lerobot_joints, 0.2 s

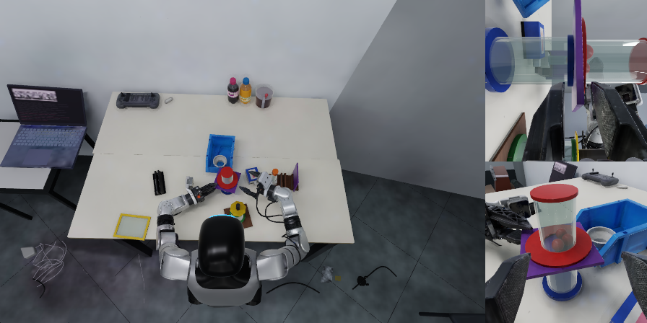R joints -30 -39 12 7 35 13 50, 352 -72 133, 47 87 -16, 88 -48 -2, 74. L joints -35 25 4 37 -90 67 -23, 342 57 89, 51 -86 -2, 2 -1 100, 21. Camera -102 -35 1129, 48 -2 -88, 0 -100 2
{"right_j1.pos": -30.3, "right_j2.pos": -39.1, "right_j3.pos": 11.9, "right_j4.pos": 7.2, "right_j5.pos": 34.9, "right_j6.pos": 12.9, "right_j7.pos": 49.5, "right_grip.pos": 88, "left_j1.pos": -34.6, "left_j2.pos": 25.0, "left_j3.pos": 4.4, "left_j4.pos": 37.1, "left_j5.pos": -89.6, "left_j6.pos": 67.3, "left_j7.pos": -22.6, "left_grip.pos": 25}

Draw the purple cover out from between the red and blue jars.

{"right_j1.pos": -35.1, "right_j2.pos": -38.4, "right_j3.pos": 13.3, "right_j4.pos": 12.2, "right_j5.pos": 34.8, "right_j6.pos": 11.6, "right_j7.pos": 54.6, "right_grip.pos": 90, "left_j1.pos": -34.6, "left_j2.pos": 25.0, "left_j3.pos": 4.4, "left_j4.pos": 37.1, "left_j5.pos": -89.6, "left_j6.pos": 67.3, "left_j7.pos": -22.6, "left_grip.pos": 27}
